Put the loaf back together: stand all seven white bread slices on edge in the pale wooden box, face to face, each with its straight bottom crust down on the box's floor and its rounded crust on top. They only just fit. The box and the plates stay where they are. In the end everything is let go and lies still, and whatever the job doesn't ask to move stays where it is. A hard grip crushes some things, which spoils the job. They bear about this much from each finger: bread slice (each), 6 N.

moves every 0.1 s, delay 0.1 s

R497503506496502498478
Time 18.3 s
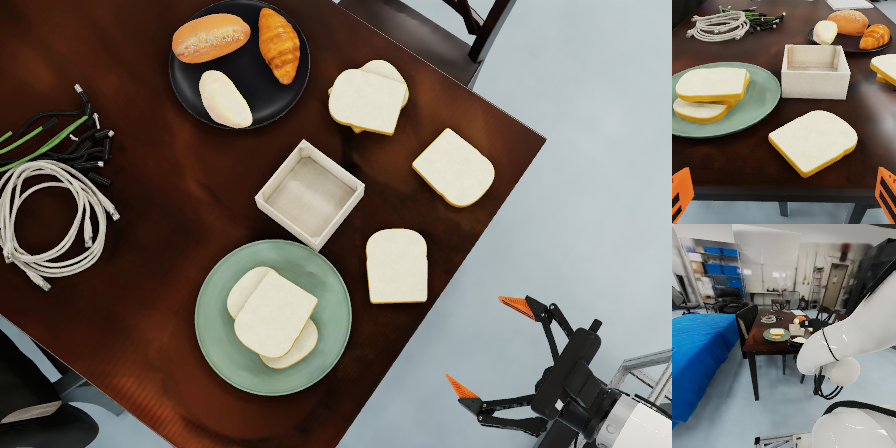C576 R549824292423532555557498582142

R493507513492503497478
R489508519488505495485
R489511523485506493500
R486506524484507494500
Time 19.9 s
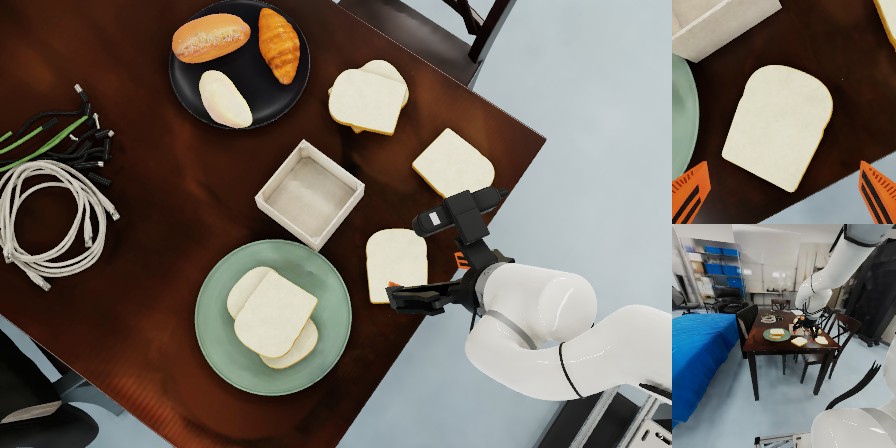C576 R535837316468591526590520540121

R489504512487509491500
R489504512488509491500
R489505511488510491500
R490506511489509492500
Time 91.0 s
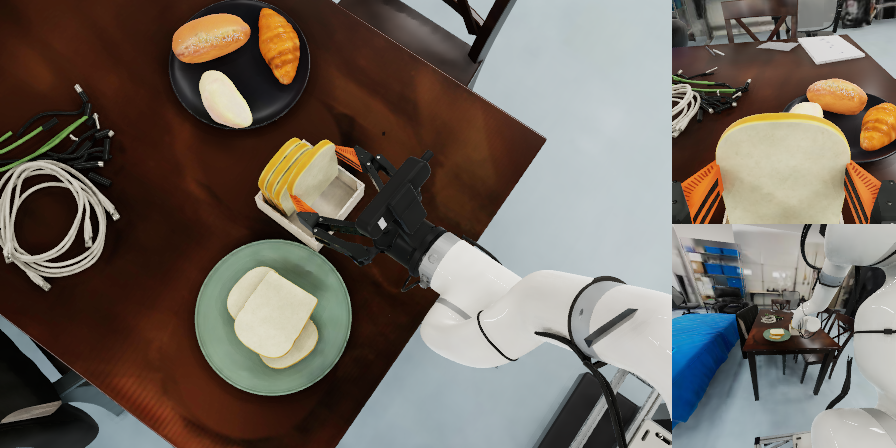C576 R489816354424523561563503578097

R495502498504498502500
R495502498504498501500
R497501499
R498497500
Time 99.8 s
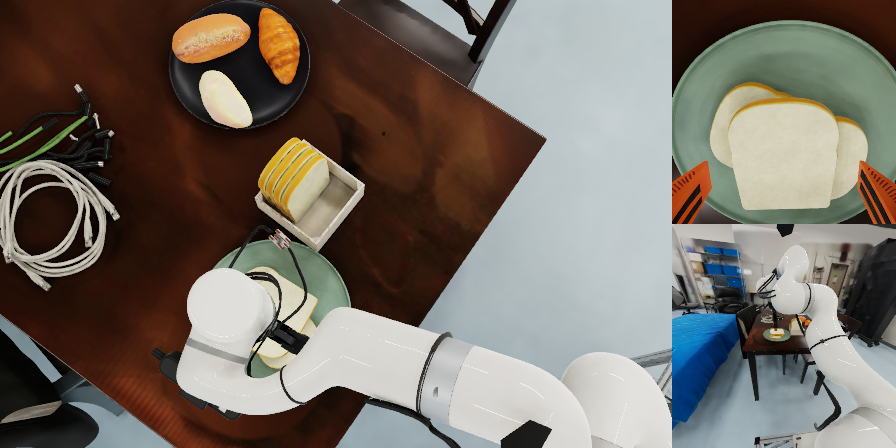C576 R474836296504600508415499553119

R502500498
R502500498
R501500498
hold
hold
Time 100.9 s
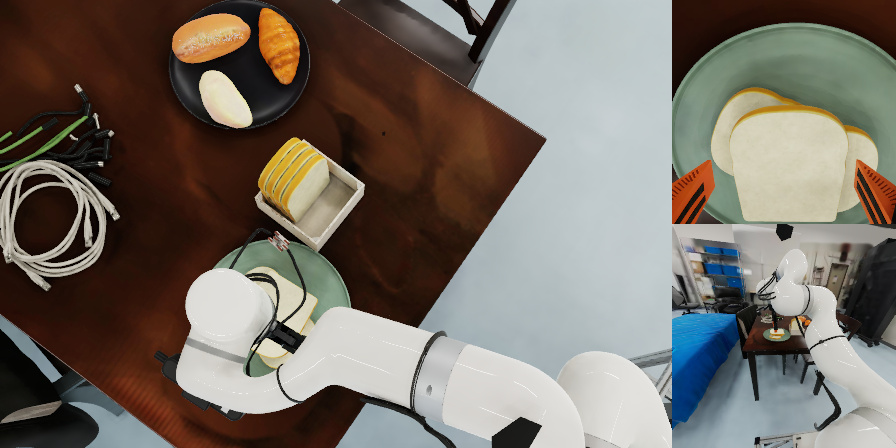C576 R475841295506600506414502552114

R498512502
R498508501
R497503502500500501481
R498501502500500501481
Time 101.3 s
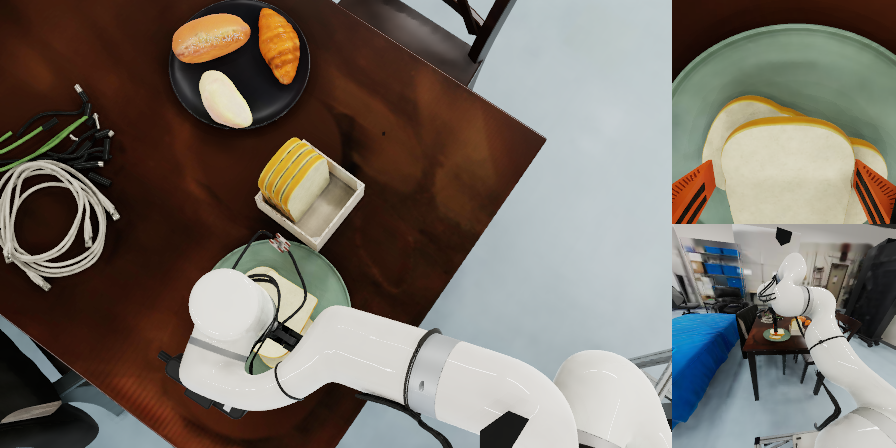C576 R475846295506600506414502552111

R498501502500500501488
R498500501
R498500502
R498500502
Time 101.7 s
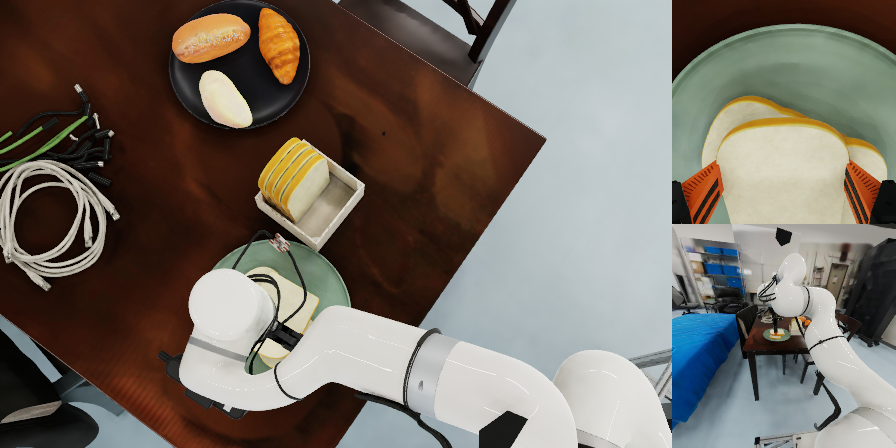C576 R475846295506600506414502552097

R498500501
R499494501
R499488501
R500475500
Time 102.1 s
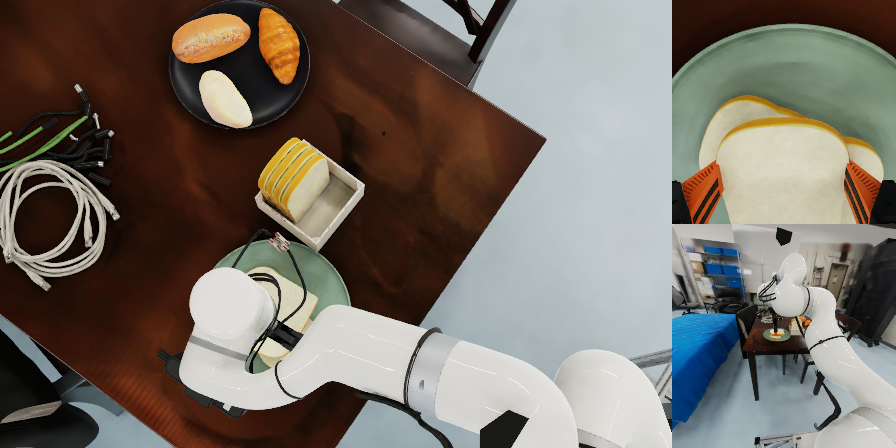C576 R474845295505600506414501552096

R501467499
R500477500
R500492500
R503500499
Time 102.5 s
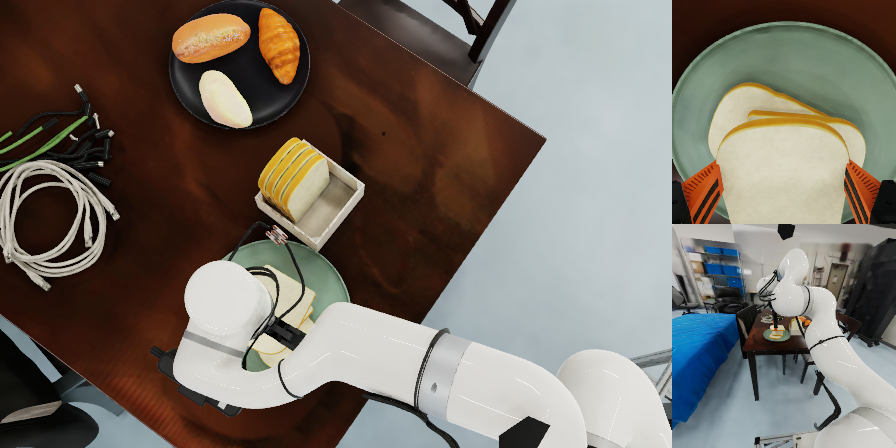C576 R473836296504600506414500552096

R503501499
R502501499
hold
hold
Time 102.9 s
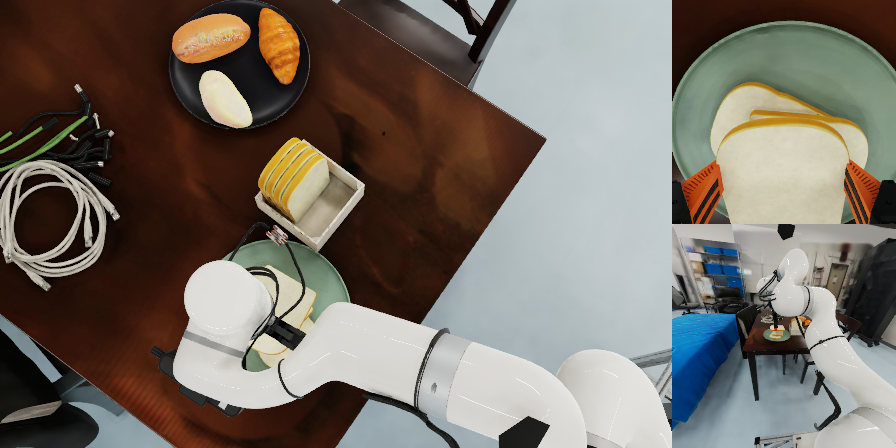C576 R474836296505600506414501552096

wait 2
R499496504501503503500
R497493509501507507500
R495488515502511511500
R496487517502513512500
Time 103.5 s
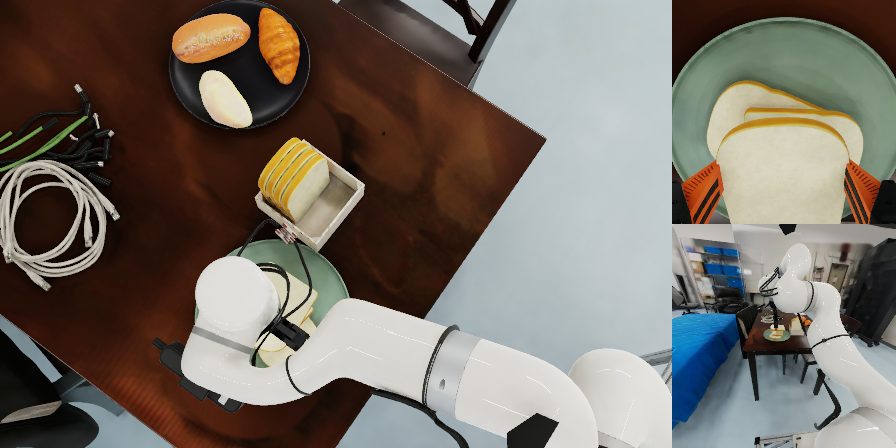C576 R473835298499600507419496558096

R497486517502513513500
R498487517502513514500
R500487516502513514500
R501487515502512513500
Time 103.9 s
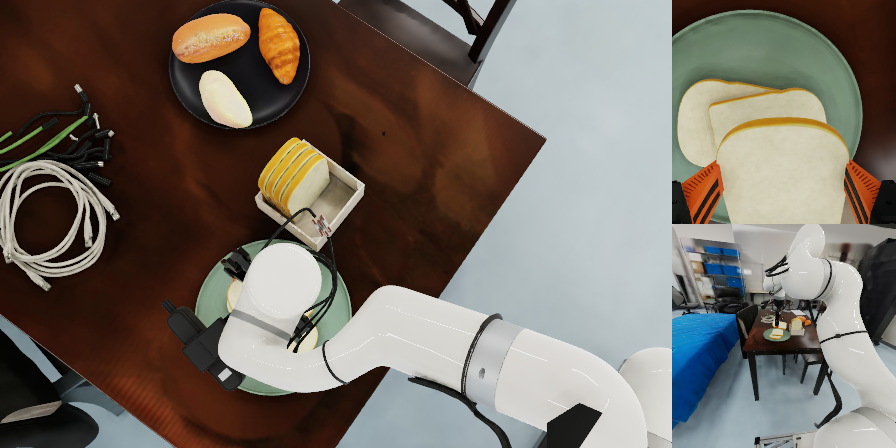C576 R472829305482598511434480572096

R502487515502512513500
R502487515502513514500
R504488515501513514500
R504489514501512514500
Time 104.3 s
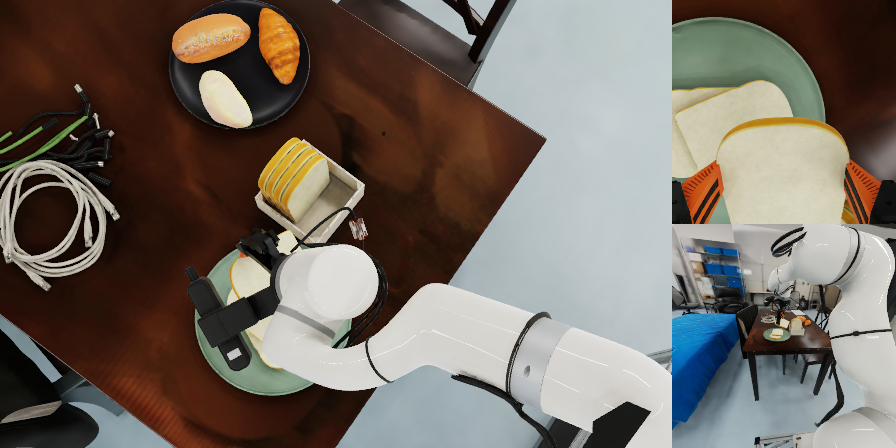C576 R472824311466592518454467582096

R505488515501512514500
R506488515501512514500
R508488516501512515500
R508489516501512515500
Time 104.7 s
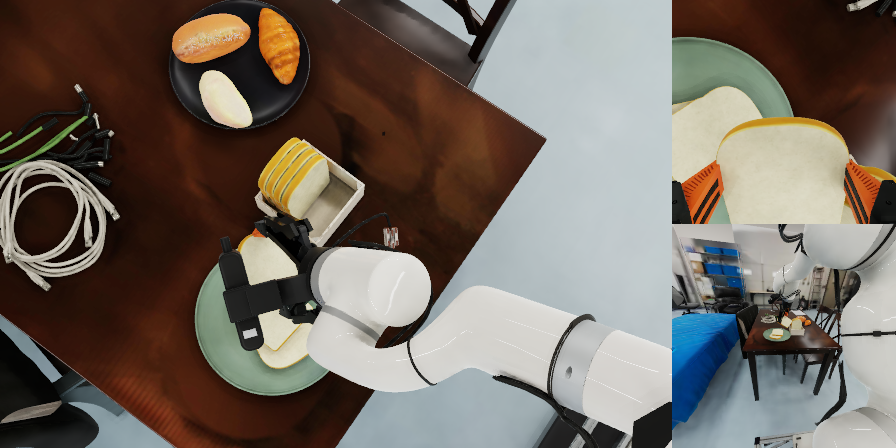C576 R474819317452583526478459588096

R509490516500511514500
R510490517501510514500
R511488519500511516500
R512489518500511516500
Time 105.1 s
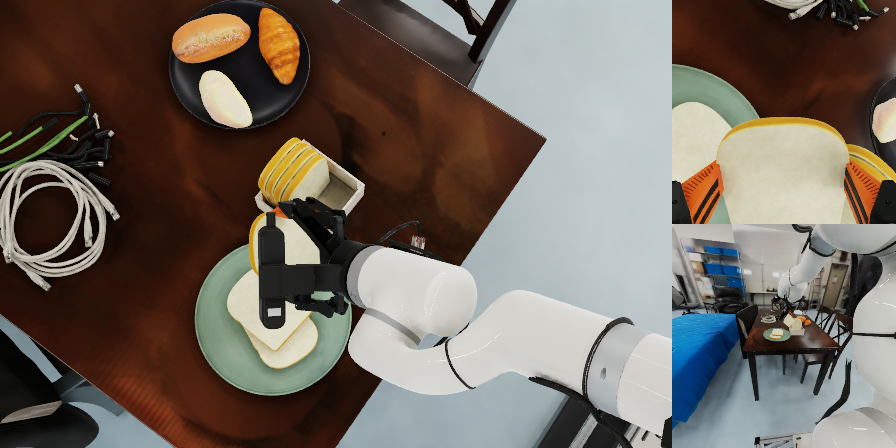C576 R477814324440572536502457590096

R514490520500511515500
R515491519499510516500
R514492520499508516500
R515495520498508516500
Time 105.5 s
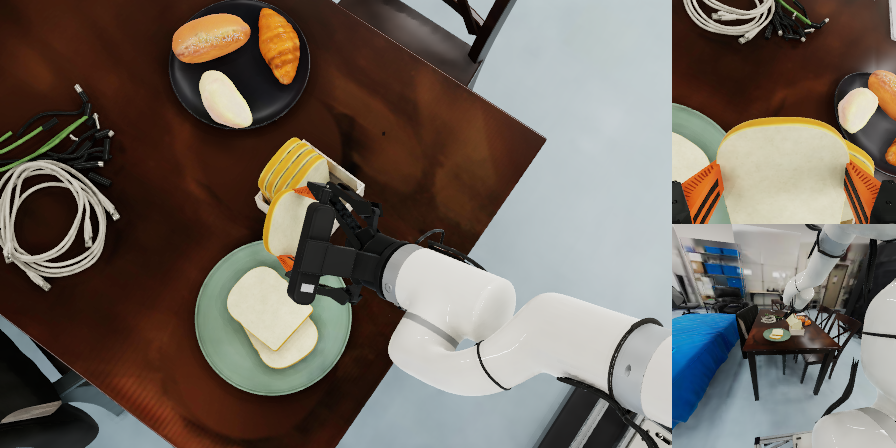C576 R482810332431557545526462589096

R514497520498508516500
R514500520498508516500
R514504520498508517500
R513508519498507516500
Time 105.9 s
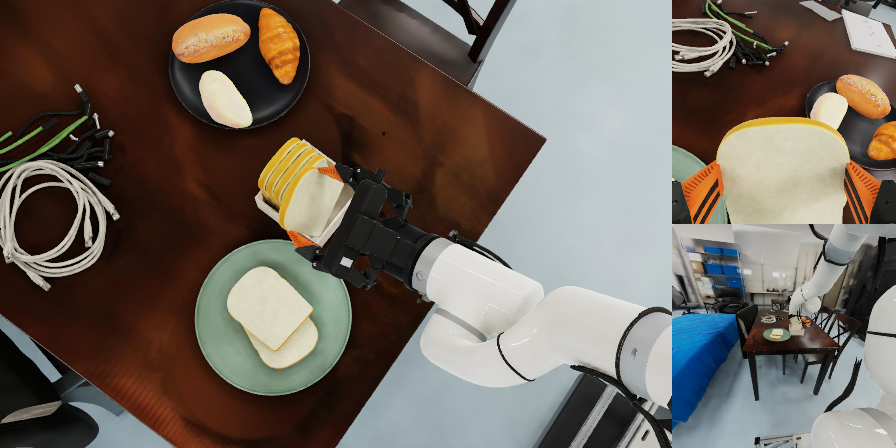C576 R488808341425541552545474585096

R509508511498504509500
R505507509498504509500
R502503510499504512500
R504510509498503509500
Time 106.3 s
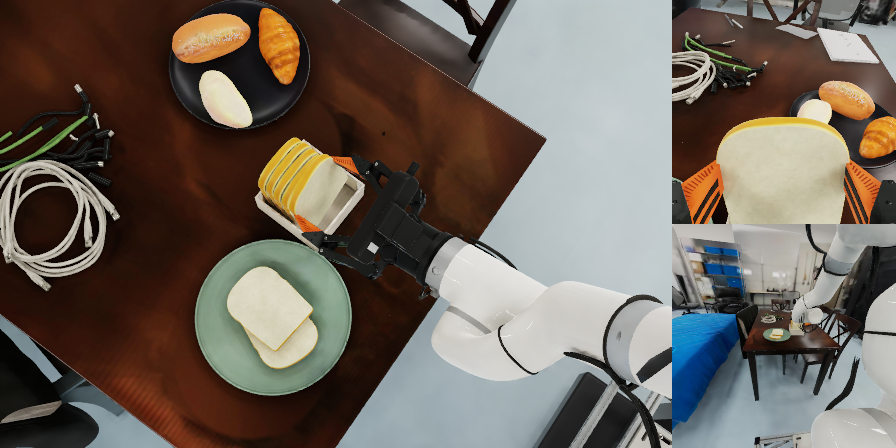C576 R491811346423530556554485582096

R503505506499502506500
R500502505500502506500
R498502504499502507500
R498504503499502506500
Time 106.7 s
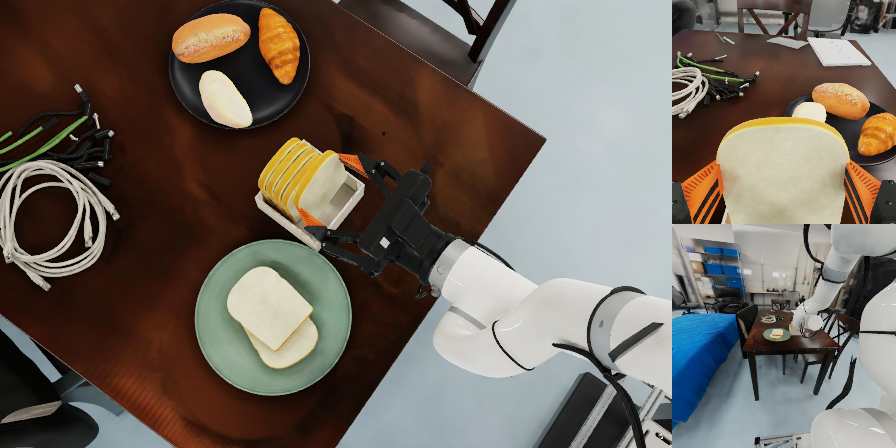C576 R492814349423524559559493581096

R498502504499501505500
R497502503499501505500
R497501504500501506500
R497501502500501505500
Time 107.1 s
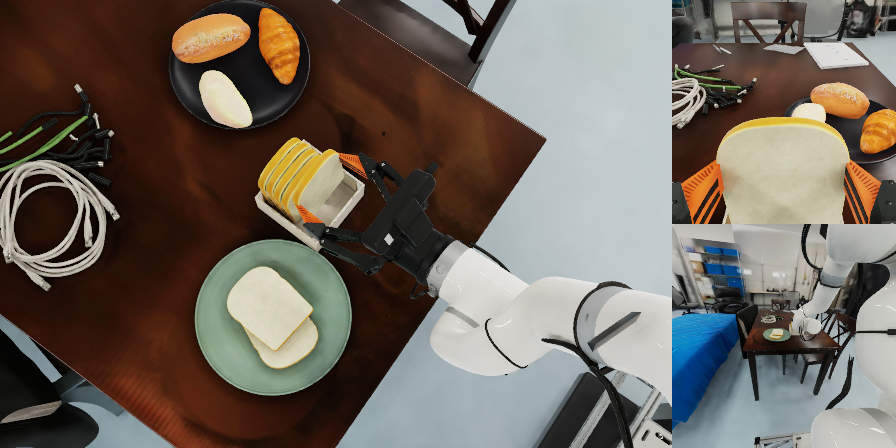C576 R491815350423520560561498579096

hold
R498497500
R498496500
R498496500
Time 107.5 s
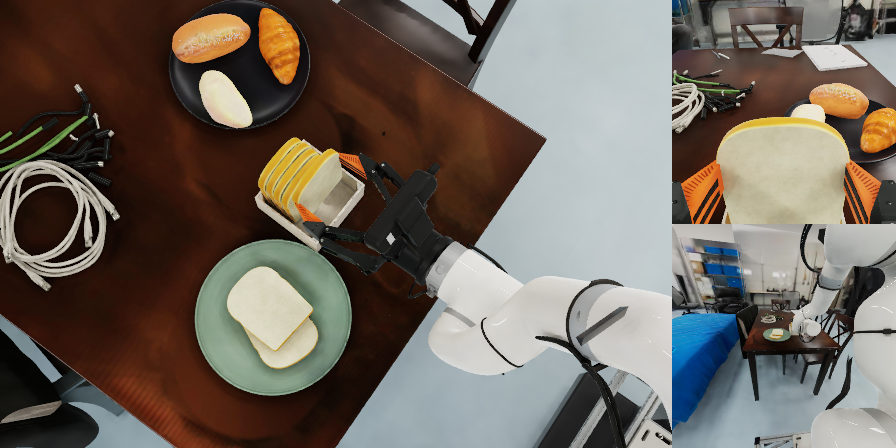C576 R491816351423519561562500579096

R499497499
R499498499
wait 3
R499514500
R499525500
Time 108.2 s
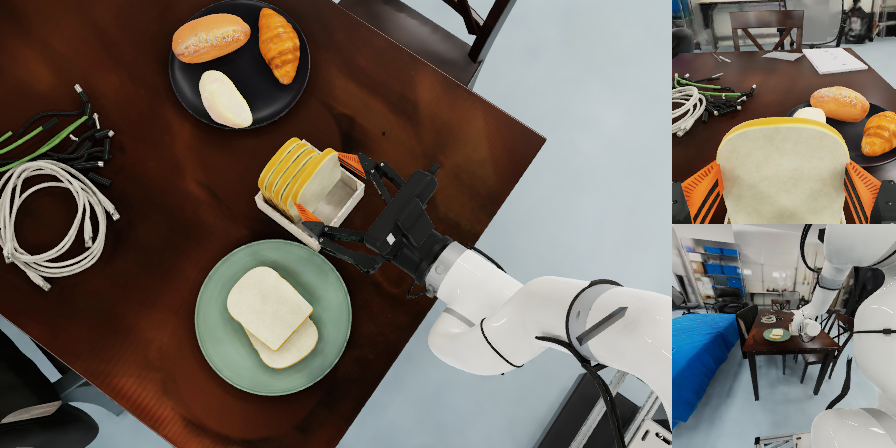C576 R491816351422517560561500579096

R500530500
R499523501
R499518502
R499515502
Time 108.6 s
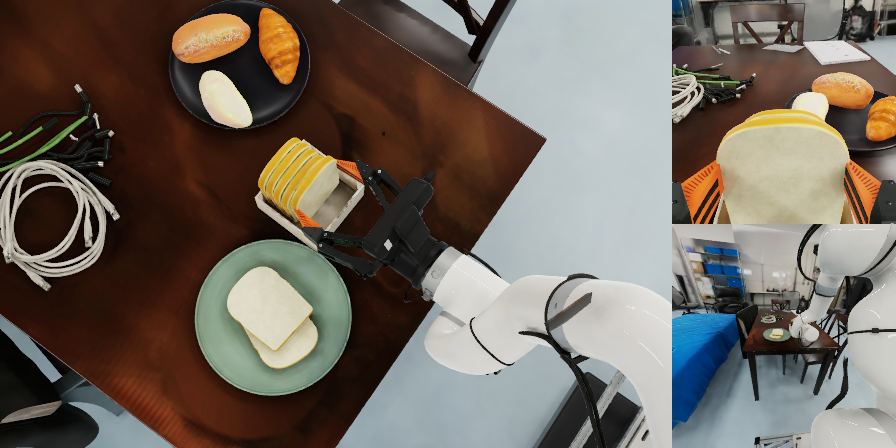C576 R490826351422518560561500579096

R499512502
R500510502
R500507502
R500506501
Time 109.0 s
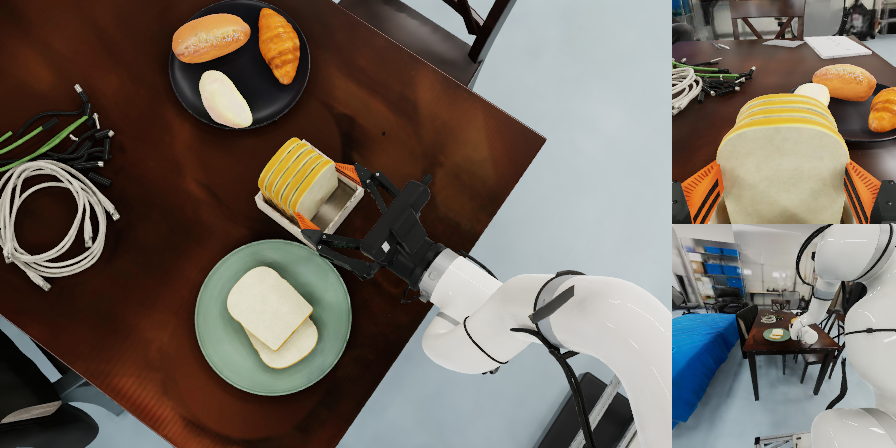C576 R490830351422518560561500579096

R500505502
R500506502
R499506502
R500504502
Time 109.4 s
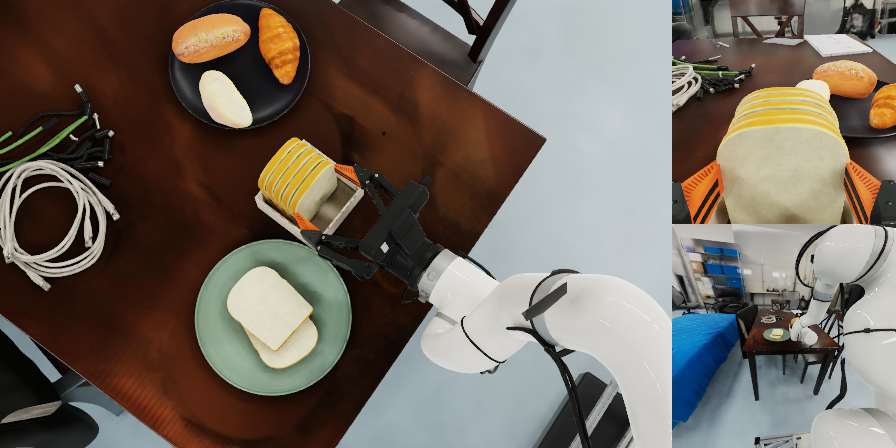C576 R489832351422518560561500579096

R500502502500500500506
R500501502500500500506
R500501502500501500522
R501501502500501500519
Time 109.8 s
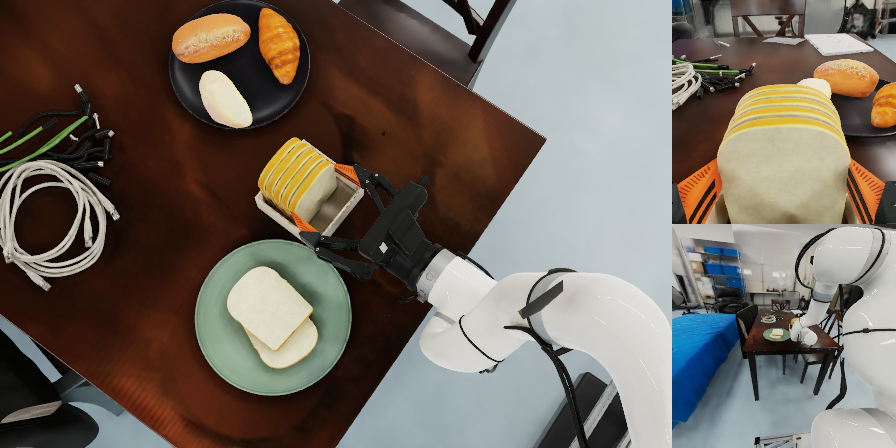C576 R489833352422518560561500579104

R500501500500500500512
hold
hold
hold
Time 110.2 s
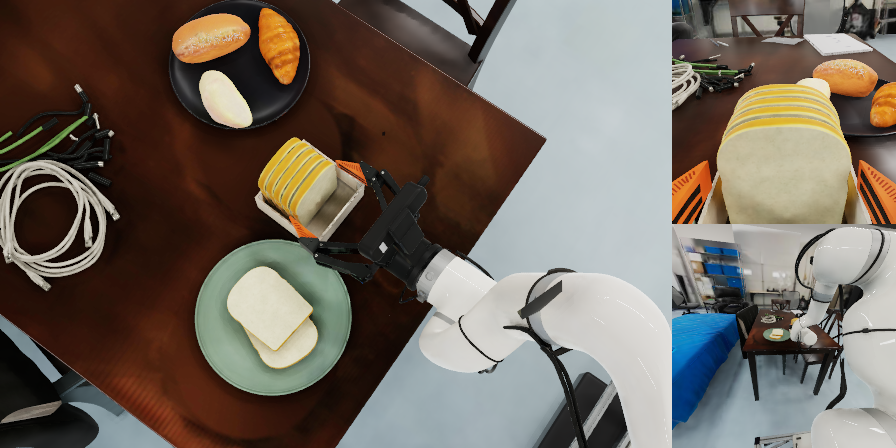C576 R489833352422518560561500579119

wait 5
R506498497
R511496493
R514494488497500496500
R514493486494500492500
R510488484491499488500
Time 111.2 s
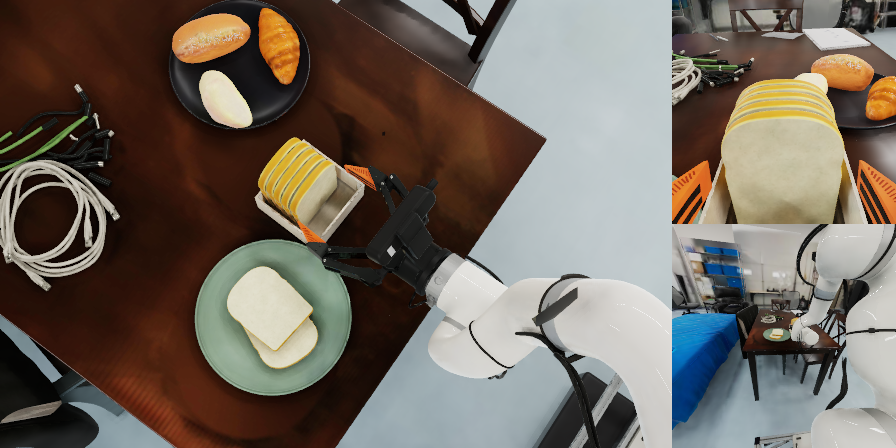C576 R493831349423522560562500579119

R505486480488499486500
R497479479489498487500
R493478480489498487500
R486480480489498487500
